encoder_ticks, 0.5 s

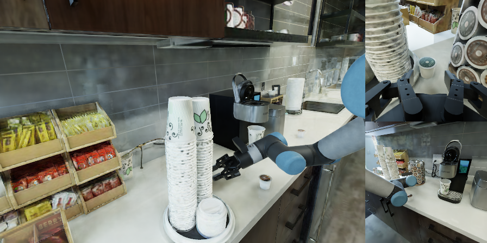R joints -207 -66 114 -139 -24 -88, 644 71 79, 43 80 -41, 88 -47 -1, 52. Camera 164 510 516, 81 -51 -31, -55 -83 -6
-311,1298,3341,466,1770,1045,52

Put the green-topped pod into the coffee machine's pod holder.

-277,1342,3324,390,1782,1093,52
